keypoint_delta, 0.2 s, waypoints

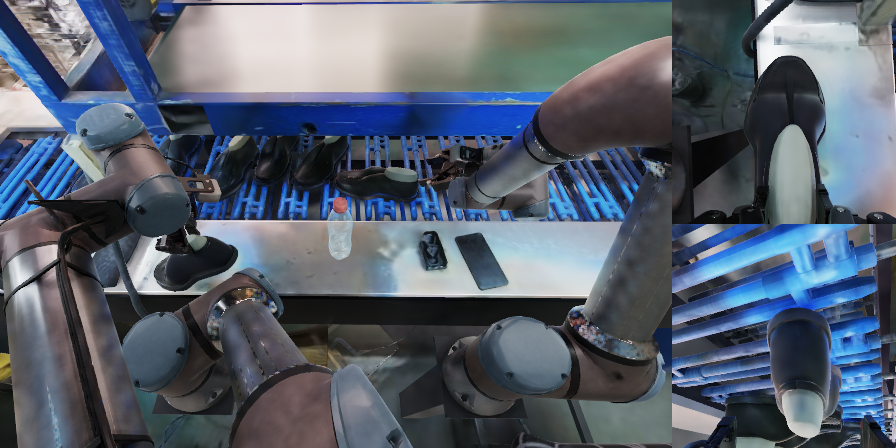R 248 686 645, -76 56 32, -39 0 -92, 87. L -318 586 353, -2 100 0, 7 0 100, 37. Camera 774, -1 83 56, 100 1 0

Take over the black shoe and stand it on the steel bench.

R500500500503498506499499498 L533525497486500463492499537
